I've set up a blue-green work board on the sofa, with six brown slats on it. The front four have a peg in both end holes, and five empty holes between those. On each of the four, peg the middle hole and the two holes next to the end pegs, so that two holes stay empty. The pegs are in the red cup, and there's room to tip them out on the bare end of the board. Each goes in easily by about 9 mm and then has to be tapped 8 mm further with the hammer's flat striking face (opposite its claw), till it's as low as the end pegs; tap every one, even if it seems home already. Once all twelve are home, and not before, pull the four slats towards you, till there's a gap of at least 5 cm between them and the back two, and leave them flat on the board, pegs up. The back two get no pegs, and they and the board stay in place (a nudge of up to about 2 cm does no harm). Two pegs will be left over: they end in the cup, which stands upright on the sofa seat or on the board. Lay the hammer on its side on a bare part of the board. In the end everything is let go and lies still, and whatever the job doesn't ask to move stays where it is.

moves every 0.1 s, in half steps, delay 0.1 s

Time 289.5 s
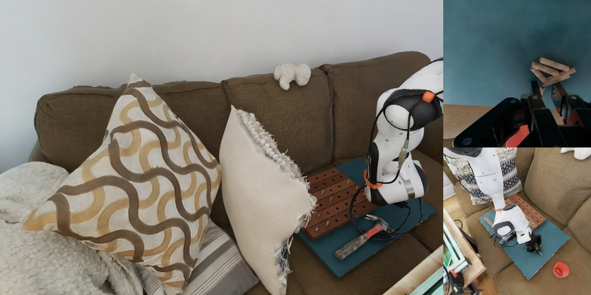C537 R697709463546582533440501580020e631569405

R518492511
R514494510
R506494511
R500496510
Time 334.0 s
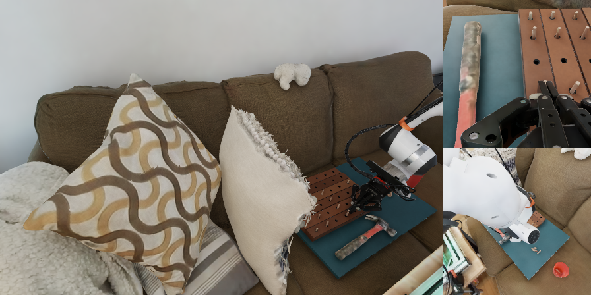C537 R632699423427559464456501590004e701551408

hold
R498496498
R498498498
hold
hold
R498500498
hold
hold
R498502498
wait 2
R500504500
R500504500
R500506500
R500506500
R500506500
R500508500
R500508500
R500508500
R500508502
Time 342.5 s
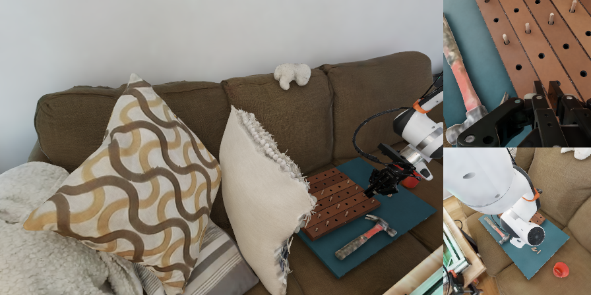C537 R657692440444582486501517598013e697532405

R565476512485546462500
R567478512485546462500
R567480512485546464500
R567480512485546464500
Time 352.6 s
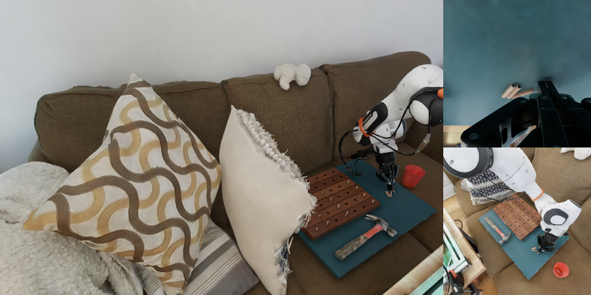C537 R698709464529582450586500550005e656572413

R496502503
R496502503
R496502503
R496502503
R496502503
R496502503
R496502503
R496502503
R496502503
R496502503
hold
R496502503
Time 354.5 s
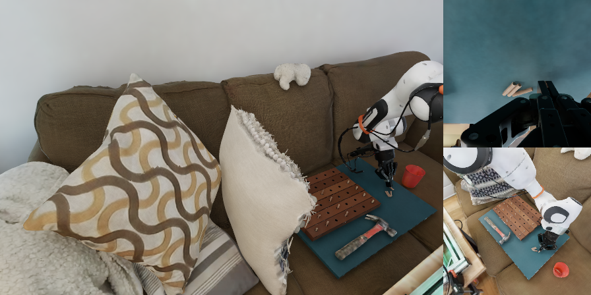C537 R694704468526586456581505558005e654564413

R444406474511472547496
R443406466511470549496
R440412464511470551496
R442418464513470550496
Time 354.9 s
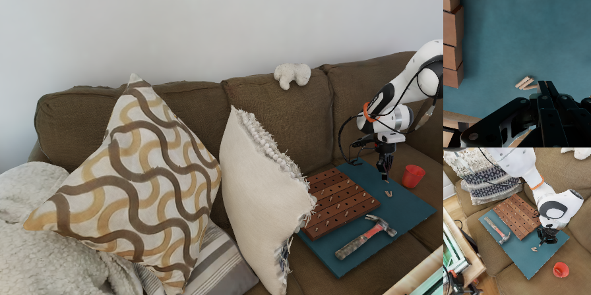C537 R687697469515592463571517568005e655552413

R444430464513470550496
R447438465513470550496
R447450465513468550496
R447460469515468548496
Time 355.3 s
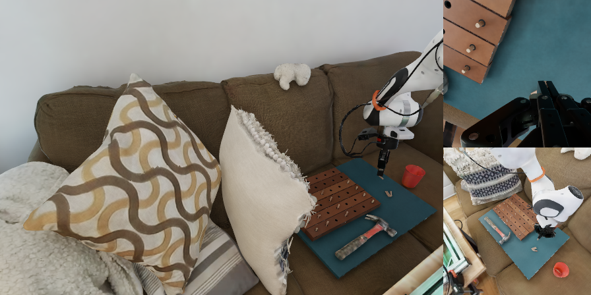C537 R678692468497595469555528579005e661541412

R449466469515468548496
R450470471517468546496
R450472471517468546496
R450472473517468546496
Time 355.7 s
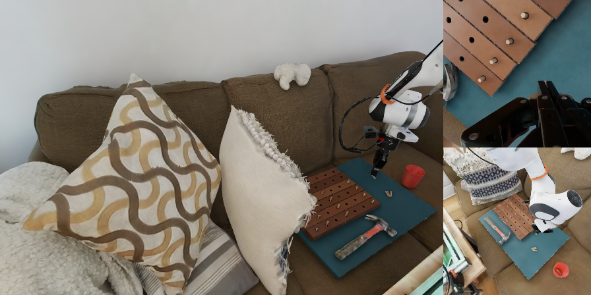C537 R669691467477594474532533589005e671537412

R452472472516468544496
R452474474516468544496
R452476472516468544496
R450478471514466544496
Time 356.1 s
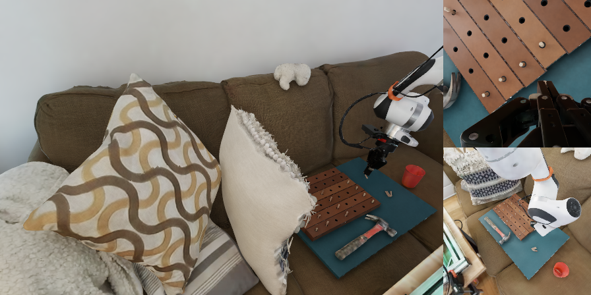C537 R661690467460589476511530595005e680537411

R449484469514466544496
R448490471514466544496
R449494475514468544496
R447496479513468546496
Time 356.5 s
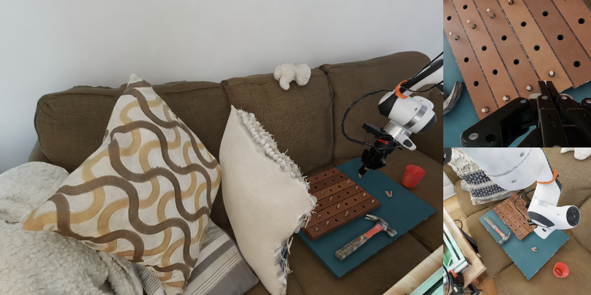C537 R653688464446580475490524597004e688540410

R448498481513468546496
R446500484515466546496
R448508485514468544496
R448514485514468542496
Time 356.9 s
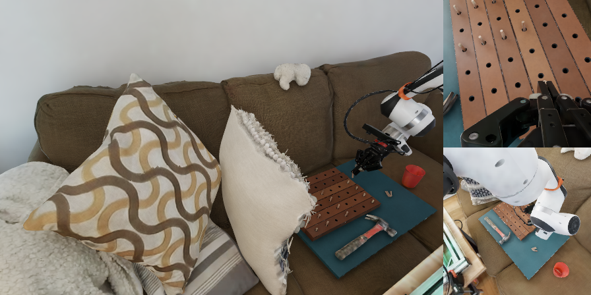C537 R647688464434570471473514595004e693547410

R456528484513470536496
R466536484509474529496
R475538484508478523496
R481532485505482517496
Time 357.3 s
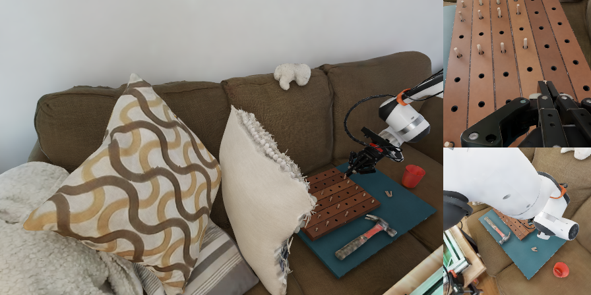C537 R641692463427560468462504593004e695557411

R489526486504486511496
R495520485503488506496
R499512484500490502496
R499508482500490500496
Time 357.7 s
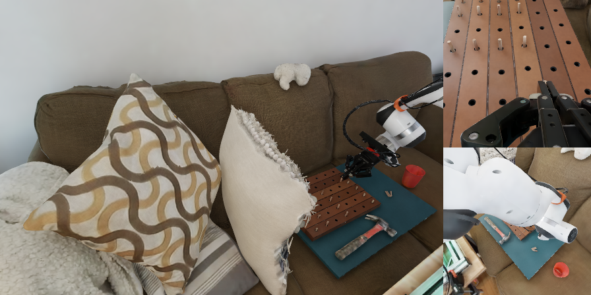C537 R639695464425557467460500592004e695563411

R498508480500490500496
R498508478500490500496
R498508478500490500496
R498508476500490500496
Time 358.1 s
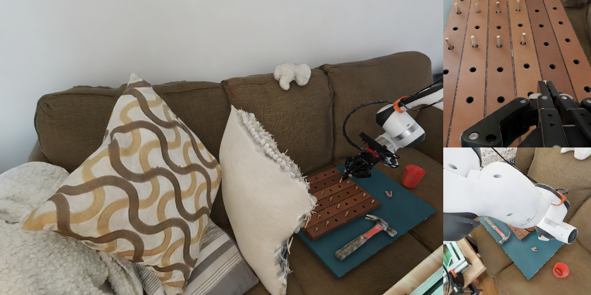C537 R640696464425557467460500592004e695565411

R498506476500490500496
R498504476500490500496
R498504478500490500496
R498504478500490498496
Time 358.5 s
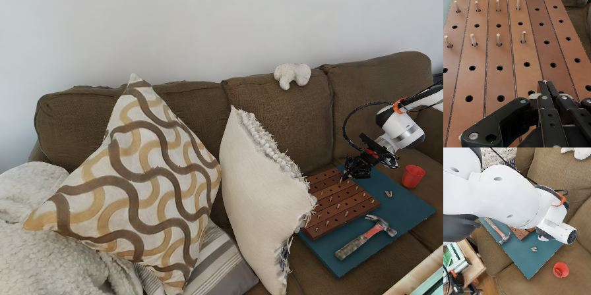C537 R639697464425557467460500591004e695566411

R499504482500492498496
R499504484500494498496
R497504484500494498496
R497504484500494498496
R497504486500494498496
R497504486500494498496
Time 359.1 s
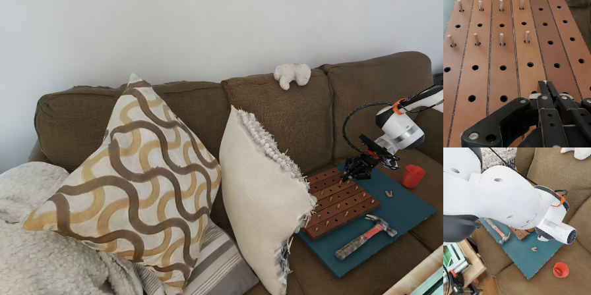C537 R639698463425557466458500591004e695566411

R498504488
R501502492
R503502493
R505502495
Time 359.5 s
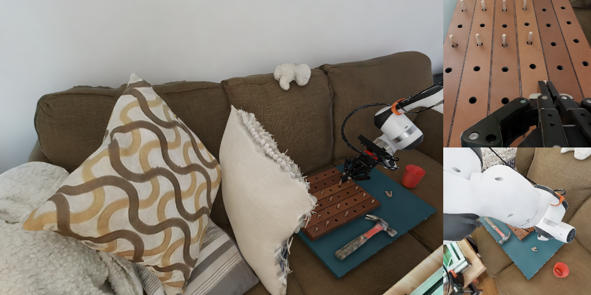C537 R638698462426557465457500590004e694566411

R505500495
R504498497
hold
hold
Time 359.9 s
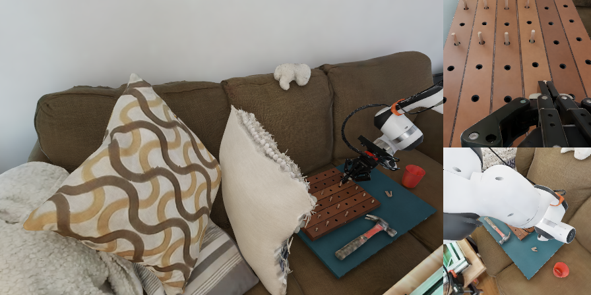C537 R639698462426557464456500590004e694566411

hold
hold
hold
hold
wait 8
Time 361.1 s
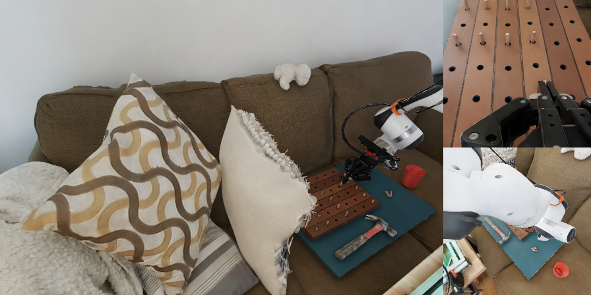C537 R639698461426557464456500590004e694566411

hold
R500502502
hold
R500502502
R500504502
hold
R498504502
R498504502
R498504502
R498506502
R498506502
R498508502
R498508502
R498508502
R498508502
R498508502
R498510502
R501508504
R501508506
R501506506
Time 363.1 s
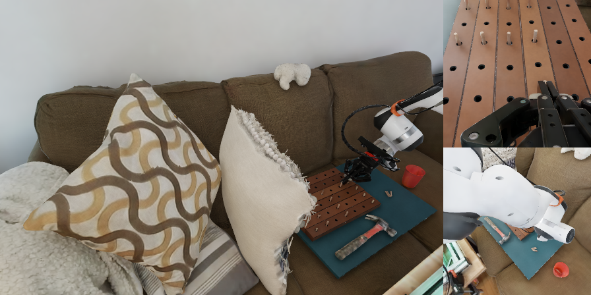C537 R639699461426557464457501590004e693567411

R499504504e489504504
Re489502504
R498502500
hold
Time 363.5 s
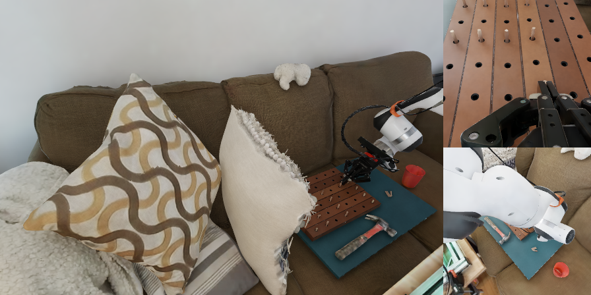C537 R639700461426557465457500590004e693567411

R502500500
hold
hold
R502500500
R502502500
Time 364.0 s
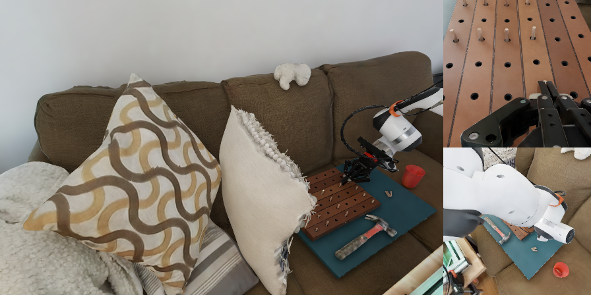C537 R639700461426557464457500590004e692567411

R500504500
R500506500
R500508500
R500510500
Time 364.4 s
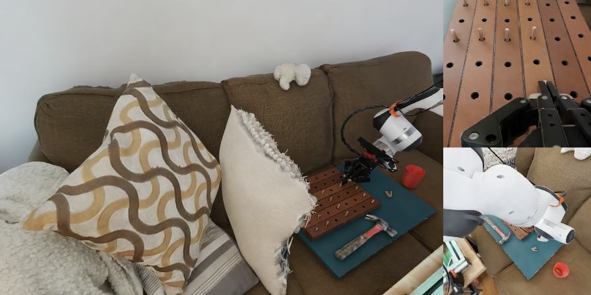C537 R639700461426557464457500590004e692568411

R500510500
R500508500
R500506500
hold
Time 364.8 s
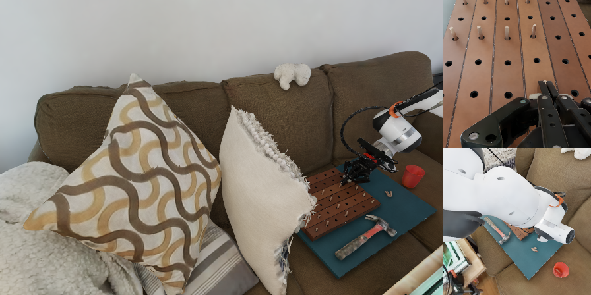C537 R639701461426557464457500590004e692569411

hold
hold
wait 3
R500500500500500500514
R500500500500500500509
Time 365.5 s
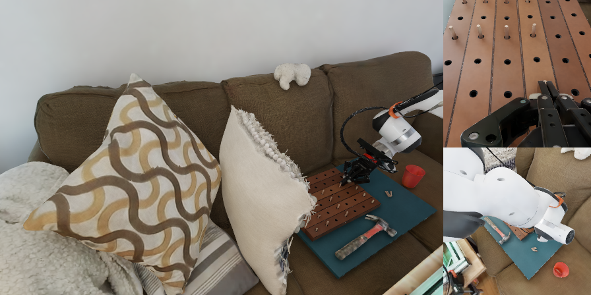C537 R639702461426557464457500590006e692569411

R500500500500500500508
hold
R508478501
R515456503500498500500
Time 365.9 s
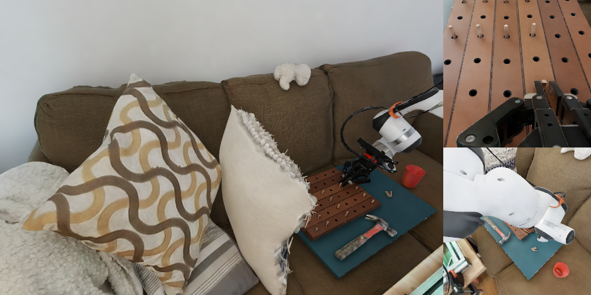C537 R639701462426557464457500590013e692568411

R536444506507492493500
R554436504514486487500
R575436496520478478500
R585442484525472473500
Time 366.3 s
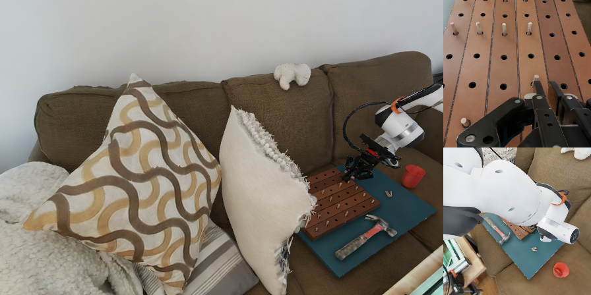C537 R645696465429562465453496588013e692563411

R590452479529470468500
R589458475530468466500
R589466473530468464500
R586470472532468464500
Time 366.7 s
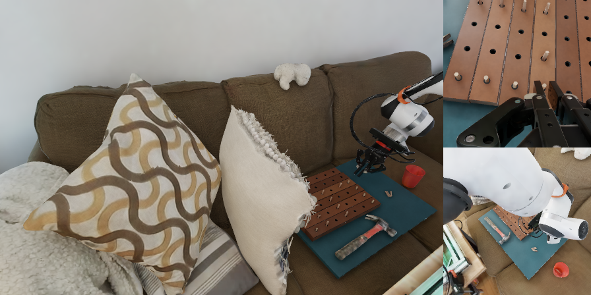C537 R658692467444576467441491580013e692551411

R586476472532468464500
R586478472532466464500e473402485
R586482472530466466500e473412485
R587484474530466466500
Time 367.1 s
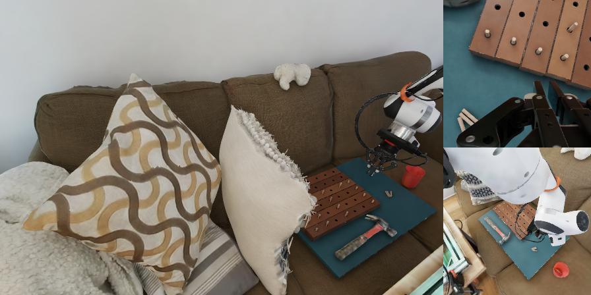C537 R672692467464590474426490567013e689541410

R585484474530466466500
R585486474532468466500
R558482473522476476500
R550482472520478478500
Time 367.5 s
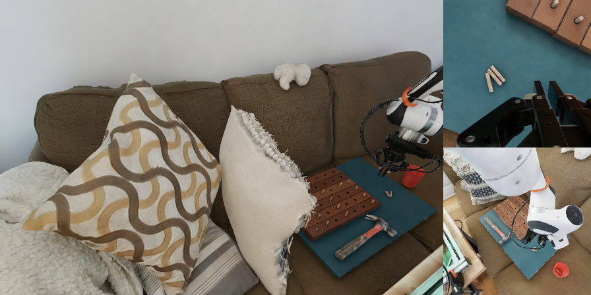C537 R684693467481597484417493555013e686536410

R547480477519478480500
R545482479521478480500
R530480478514484485500
R524480477512486488500
